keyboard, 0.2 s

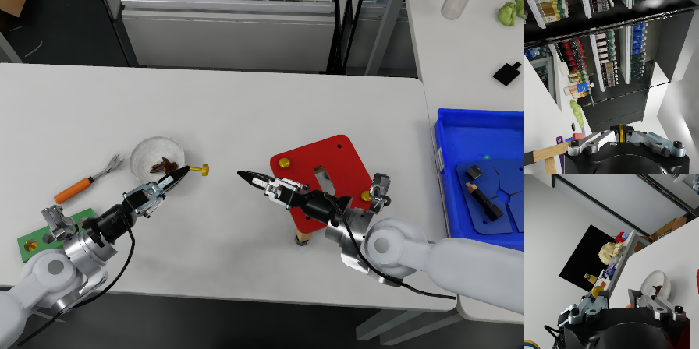R -28 685 349, -88 11 47, 33 84 43, 29. L -136 671 351, 78 -14 61, 5 -96 -29, 5. Camera 896, 0 89 45, 100 0 0

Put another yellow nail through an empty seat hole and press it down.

R> a8 r4 s7 k3 e3 j7 z5 L> d8 r3 w2 k1 q1 l2 x5
